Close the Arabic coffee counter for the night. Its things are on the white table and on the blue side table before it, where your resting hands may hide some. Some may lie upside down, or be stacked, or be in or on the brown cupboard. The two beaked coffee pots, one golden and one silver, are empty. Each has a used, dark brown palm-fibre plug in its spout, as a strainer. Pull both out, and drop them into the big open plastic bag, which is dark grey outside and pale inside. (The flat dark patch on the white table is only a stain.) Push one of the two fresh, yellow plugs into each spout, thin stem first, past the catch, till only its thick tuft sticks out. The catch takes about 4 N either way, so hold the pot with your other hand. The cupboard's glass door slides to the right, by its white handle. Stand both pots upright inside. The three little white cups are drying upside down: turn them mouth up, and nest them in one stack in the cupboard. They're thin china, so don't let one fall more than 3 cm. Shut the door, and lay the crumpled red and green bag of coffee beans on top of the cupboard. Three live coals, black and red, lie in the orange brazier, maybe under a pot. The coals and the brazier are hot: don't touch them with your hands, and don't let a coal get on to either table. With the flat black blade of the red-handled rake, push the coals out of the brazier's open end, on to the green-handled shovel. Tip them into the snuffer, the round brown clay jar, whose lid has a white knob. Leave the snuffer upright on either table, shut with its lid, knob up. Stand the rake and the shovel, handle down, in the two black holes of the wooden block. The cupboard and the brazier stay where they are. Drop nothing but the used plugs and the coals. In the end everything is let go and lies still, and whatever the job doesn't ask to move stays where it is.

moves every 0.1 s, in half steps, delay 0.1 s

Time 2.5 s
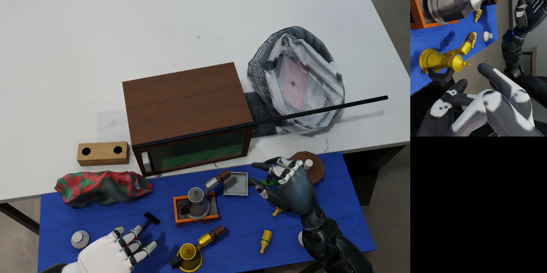C562 R525687328400494504507405530036e600715253 L474694294585552513553416488027e397697225

L511506529528514523500
Re517486510 L511506531528514523500
Re519486512 L513506533526514523500e495460568
L515508534528516523500e497456570
R502496500 L514508538530516523500
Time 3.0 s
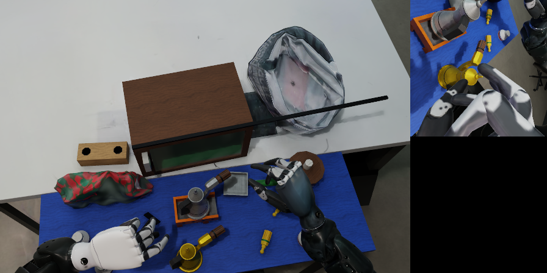C562 R525687328400493503507405531036e602714254 L479698299575565514565433463027e397691239

L512508539528514521500
L514508540528514519500
L516508540528514519500e512456565
Re511490509 L516506540530514519500e512448565
Re513488509 L512510539532516523500
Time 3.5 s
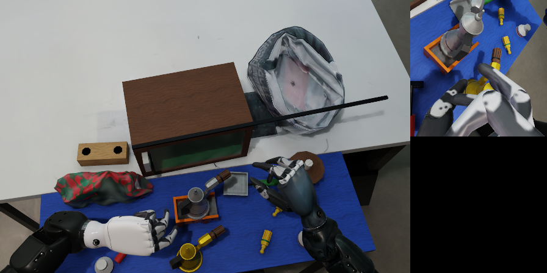C562 R525687328400493504508405531036e602713255 L482703306564574521568457440027e400685253

L512506537530516521500
L513504531527514515500
L510498525519510508500e512464537
L506500521517508508500e509458535
L502504518519510512500
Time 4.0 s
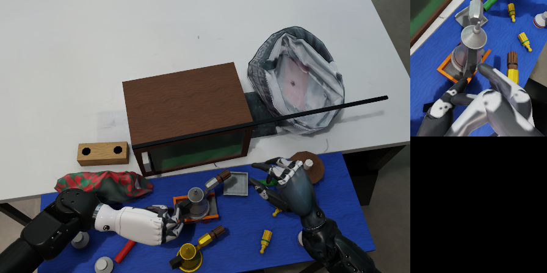C562 R525687328400493504508405530036e603712256 L485706312556577529563482425027e404676265

L502502518519510512500
L500498516513506509500
L501498514515506508500
Re509492507 L503504512519510508500
Re509490507 L503506510519510510500
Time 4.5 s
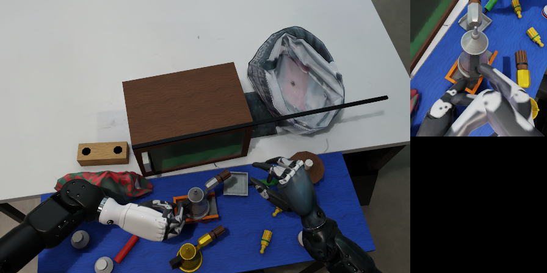C562 R525687328400493504508405531036e604712256 L486708314553578535559496419027e406669270

L501498510511506507500
L501492510
L499494510
L497496506
L498496504
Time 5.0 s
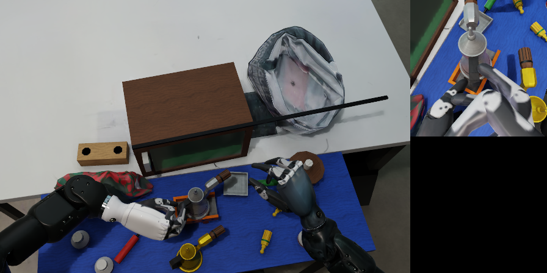C562 R525687328400493504508405531036e605711257 L487709315551578537555503417027e407665273

L498496504
L498496504
L500498504
hold
hold
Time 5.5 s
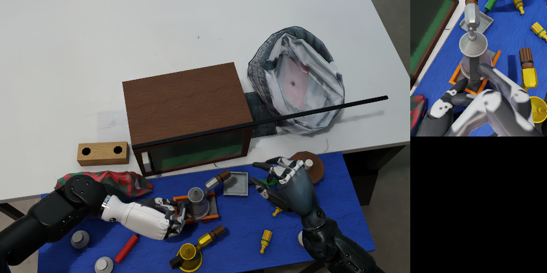C562 R525686328400493504508405530036e605711257 L486709315551577537556503417027e408665273

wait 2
L503510506502498498500
L509520515
L511528509
L510530501
L506518499498500500474
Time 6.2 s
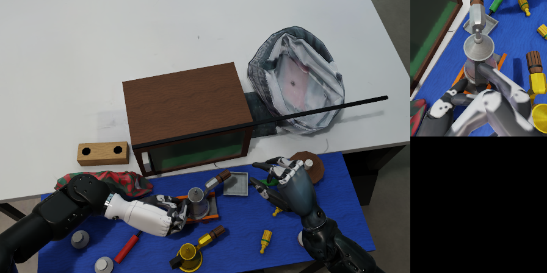C562 R525687328400493504508405530036e605711257 L487712318551576540557505418027e410666275

L502510496498500502474
L500504498500500500492
L500504498500500500492
L500504498498500500492
L500488498
L500474500
L500460502
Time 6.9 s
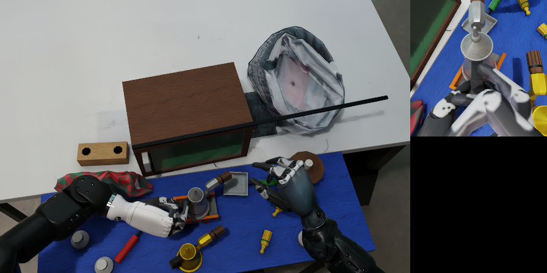C562 R525687328400493504508405530036e605711257 L488713317551577539556504417012e410667275

L500448504
L499460506
L499476506
L500490504
L502492504
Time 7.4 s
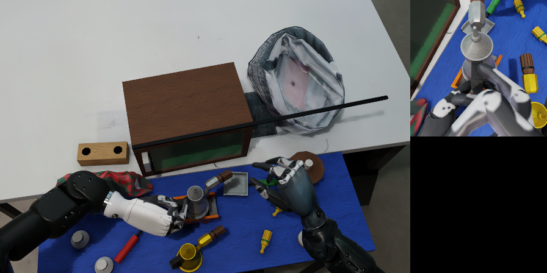C562 R525687328400493504508405530036e605711257 L488707317551577538556504417012e409663275

L502492504
L502492504
L500494502
hold
hold
hold
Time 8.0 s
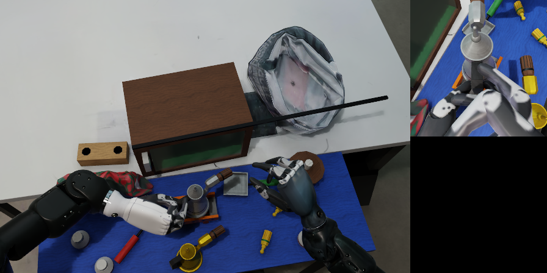C562 R525687328400493504508405530036e605710258 L488706317551577538556504417012e408663275

hold
R495504508493496487500 L514496501507490493492
R488508515488490475500 L526490503514480485492
R488506521489488467500 L529490495516480481492
R492502523491488467500 L529494489516480481492
R493502525491488467500 L517498490507488489492
R495504530491490467500 L505502488e496534481
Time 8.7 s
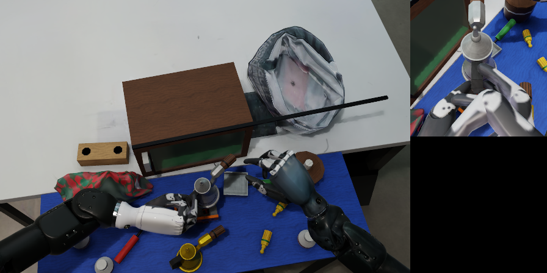C562 R522690332401514495485410541036e609703264 L494703319552566555570505428012e406667271

R498498522496494480500 Le497530486
R498494520498494482500
R494506518492492477500 L500506496
R494502518494492479500 L502504496
R494496516498494484500
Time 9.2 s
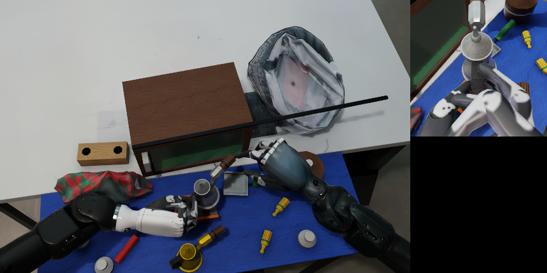C562 R520692336407534486464419545036e612694273 L494704318552565556571504429012e405671269

R491502511497496486500 Le501518492
R489504509495496485500 Le501520492
R489504507495496487500
R493500507499498492500 L500504498
R498500504
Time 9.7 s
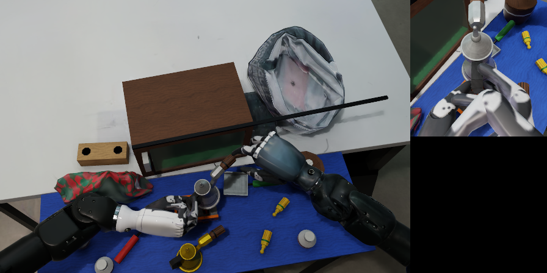C562 R518693337411542481454424546036e611690277 L494704318552565556570505429012e405673268

hold
R502504500
R502504500
R500504500
hold
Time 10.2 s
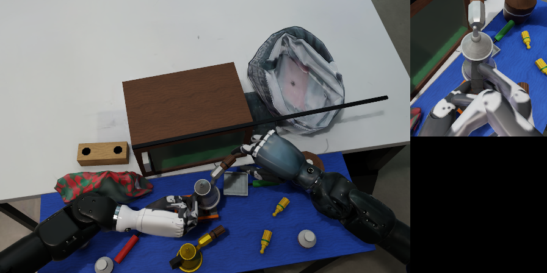C562 R518692338412543481454424546036e611690278 L494704318552565556570504429012e405673268

hold
hold
R486504503502500500500
R470508503504500500500
R466508501
R468506499
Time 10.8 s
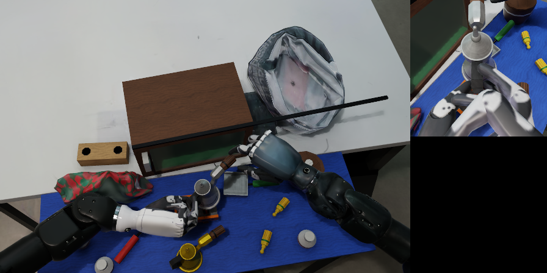C562 R516694338412545482452425546036e610690278 L494704318552565556570504429012e405673268

R482502500502500504472
R492498499502500502472
R498498500500500502492
R498498500500500502492
R498498500502500502492
R509494509
R518490518
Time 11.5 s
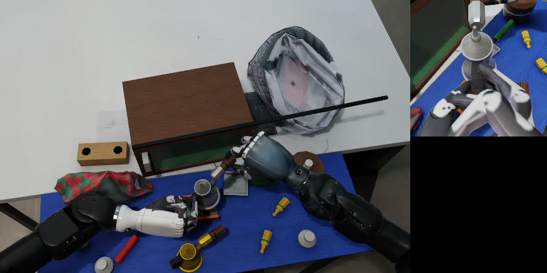C562 R513695338412544482453424545017e607692279 L494704318552565556570505429012e405674268

R518494518
R520492522
R524490524
R525490529
R522490522
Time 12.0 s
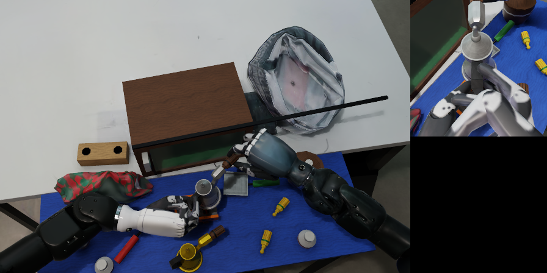C562 R516695341412543480452424545017e608690280 L494704318552565556570505429012e406674268

R515494514
R511494511
R515496514
R515494514
R511494509
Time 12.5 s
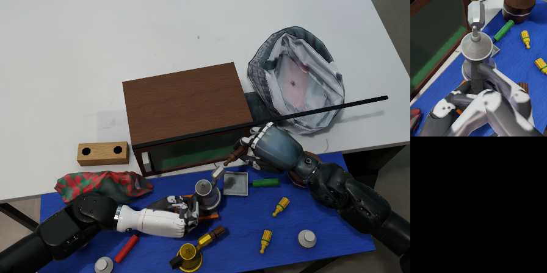C562 R519695344412544481453424545017e608689280 L494704318552565556570505429012e406674268

R505494507
R502494502
R502494502
R502494500
R502494500
R502496500
hold
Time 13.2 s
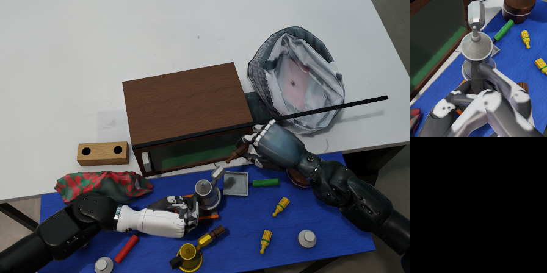C562 R520694345412544482453424545017e609688281 L494704318552565556570505429012e406674268

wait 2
R516484522499508490490
R532470541500514480490
R532464541502514480490
R534464546502514480490
R537470550498516476490
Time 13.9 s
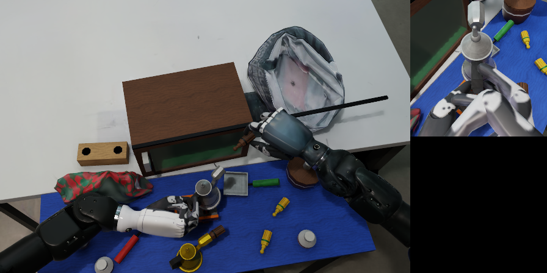C562 R525690352416553489449430550017e610682284 L494704318552565556570505429012e406674268

R533470548500516480490
R533468550502516480490
R537474554498516478490
R533472552500516480490
R535470556500518480490
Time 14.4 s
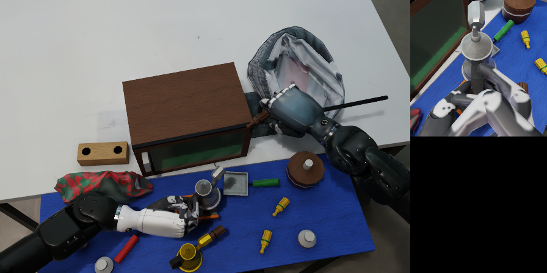C562 R533685363425566498445440558017e610672289 L494704318552565556570505429012e406674268

R536478560496518478490
R533478554496516481490
R533478552496514483490
R541486554494516479490
R539490552494516481490
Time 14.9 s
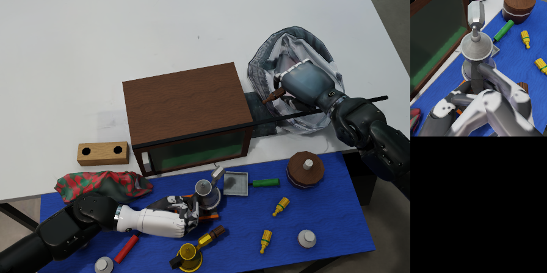C562 R546682378439579505446454570017e606662295 L494704318552565556570505429012e406674268

R537490548494514483490
R544500547492514481490
R542504544492514481490
R542512540490516481490
R543522536488518481490
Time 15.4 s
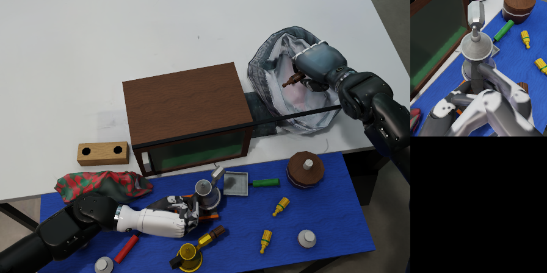C562 R557683388452587507449466579017e601655299 L494704318552565556570505429012e406674268

R531522527490514483490
R524534520490514483490
R526550519486516481490
R517548512487514485490
R502554504489512487490
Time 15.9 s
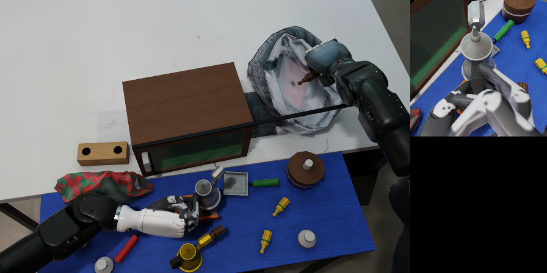C562 R568691394467594504458481589017e591653303 L494704318552565556570505429012e406674268

R498568498489514485490
R499582494488516483490
R493558493491508489490
R487556491495506493490
R493556493497508492490
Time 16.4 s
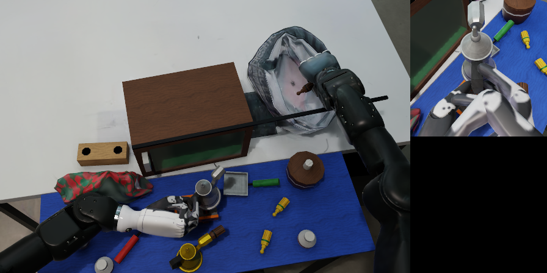C562 R569703395477597502466490594017e582657305 L494704318552565556570505429012e406674268

R495560491495508491490
R491550491495504493490
R488538495499502494490
R492532495498502496490
R494532495498502496490
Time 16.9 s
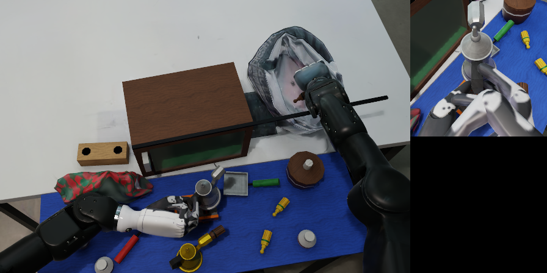C562 R569712394481598501471493595017e577661305 L494704318552565556570505429012e406674268

R496528496
R496522496498502498490
R498520496
R498522496
R496524496
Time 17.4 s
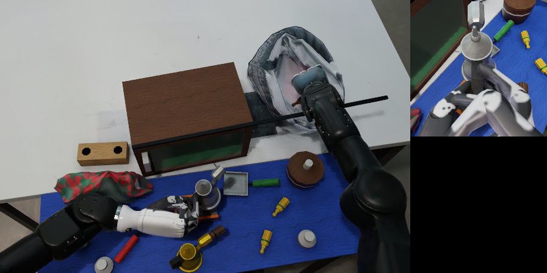C562 R568716394482598501472494596017e575663305 L494704318552565556570505429012e406674268

R498518496
R498512496498500498520
R498508498498498498520
R498508498498498498512
R498506498500500498505
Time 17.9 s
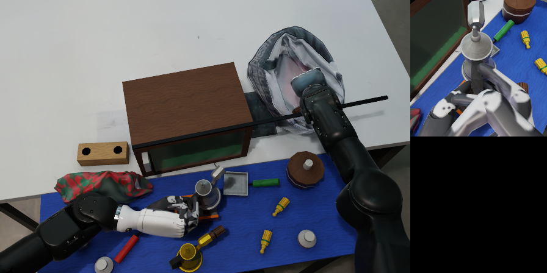C562 R568718394482598501472494596027e573664305 L494704318552565556570505429012e406674268

R498504498
R500504498
R504506498
R504502498
hold
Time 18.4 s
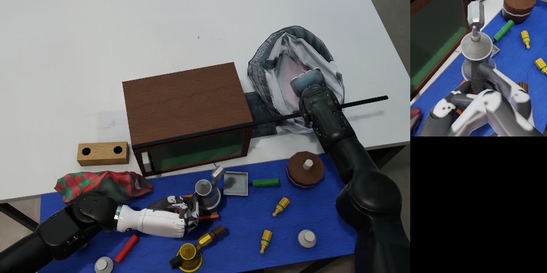C562 R568718394483599501472494596028e573664305 L494704318552565556570505429012e406674268

hold
hold
hold
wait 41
R499502492492500499540
R499502486486500499540
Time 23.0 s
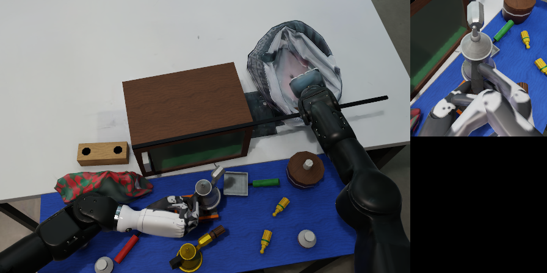C562 R568719393483599500472495596039e573664305 L494704318552565556570505429012e406674268

R499498490490500499530
R490494495494498499516
R493498491490498499508
R495500487488500499500
R495498489490500499500
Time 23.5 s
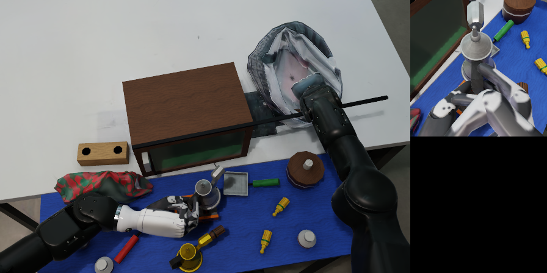C562 R570720389486598490472506596078e570663306 L494704318552565556570505429012e406674268

R491498493492498501500
R492498497
R490496501
R488494503e502500500
R492494503
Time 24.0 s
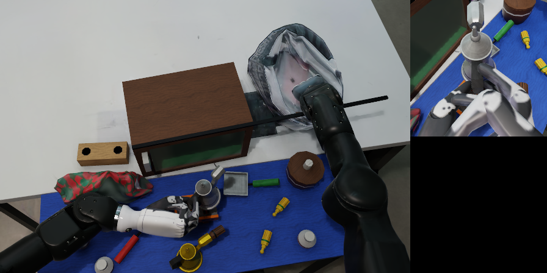C562 R570720387486598484472511595078e566661306 L494704318552565556570505429012e406674268

R496496504
R502498502
hold
R494496503e506500501
R494498501e508502499
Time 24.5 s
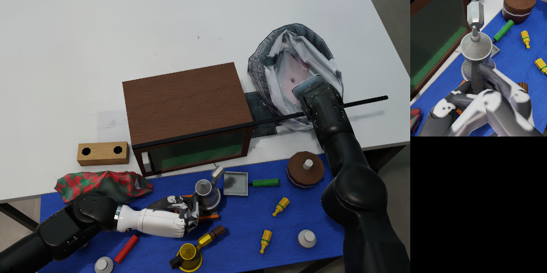C562 R570720388486598485473511596078e566661306 L494704318552565556570505429012e406674268

Re508502499
hold
R504502498
R506502499
R506502499
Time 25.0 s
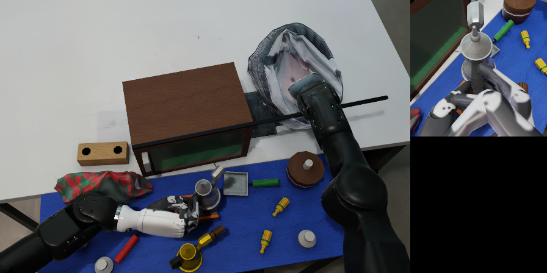C562 R568719388486598485471510595078e566661306 L494704318552565556570505429012e406674268

hold
hold
hold
hold
hold
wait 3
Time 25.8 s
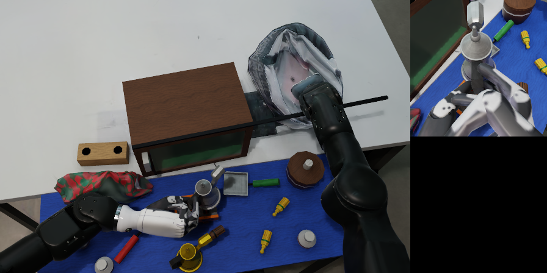C562 R569720388486598485472511595079e566660306 L494704318552565556570505429012e406674268

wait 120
R502480502
R501462506
R503438514505496494500
R506424517507494487500
R504414520512490483500
R502410520512488483500
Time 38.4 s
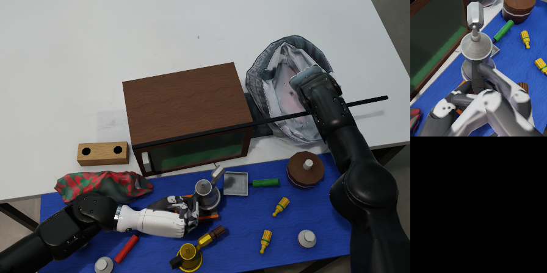C562 R568710389492599486468511594079e569656307 L494704318552565556570505429012e406674268

R496402520514482481500
R492394521514478479500
R488398515516474481460
R489404509516472481460
R494426497516470481460
